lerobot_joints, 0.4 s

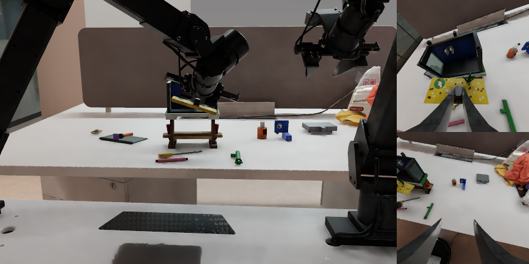R joints -5 57 52 -33 -12 -10, 316 -290 212, 75 15 -64, 19 -98 0, 59. L joints -54 118 91 -27 -56 -29, 389 -16 138, 85 20 -49, 4 -95 -31, 15. Camera -474 -85 264, 97 8 -23, 8 -100 0
{"right_j1.pos": -4.5, "right_j2.pos": 57.2, "right_j3.pos": 51.6, "right_j4.pos": -33.4, "right_j5.pos": -12.3, "right_j6.pos": -10.1, "right_grip.pos": 68, "left_j1.pos": -53.8, "left_j2.pos": 118.4, "left_j3.pos": 90.7, "left_j4.pos": -27.4, "left_j5.pos": -56.2, "left_j6.pos": -28.5, "left_grip.pos": 17}

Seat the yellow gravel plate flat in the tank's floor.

{"right_j1.pos": -4.5, "right_j2.pos": 57.2, "right_j3.pos": 51.6, "right_j4.pos": -33.4, "right_j5.pos": -12.3, "right_j6.pos": -10.1, "right_grip.pos": 69, "left_j1.pos": -52.7, "left_j2.pos": 120.7, "left_j3.pos": 94.5, "left_j4.pos": -29.9, "left_j5.pos": -58.5, "left_j6.pos": -28.5, "left_grip.pos": 0}
